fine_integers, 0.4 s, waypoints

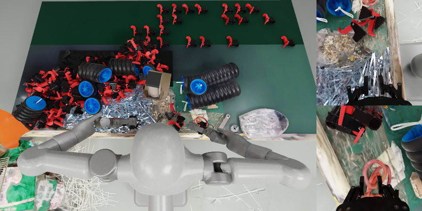R 258 -265 80, 43 24 -87, 89 -31 35, 25. L 265 148 163, 16 -72 -68, -99 -7 -16, 20. Camera 31 0 1281, 30 2 -95, 1 -100 -1
25756,-26471,8041,23620,18068,7759,2524,26541,14833,16269,17980,-17961,9327,2000

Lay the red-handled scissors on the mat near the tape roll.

25592,-26601,10734,23607,18041,7666,2634,26529,14819,16259,17987,-17942,9321,2114
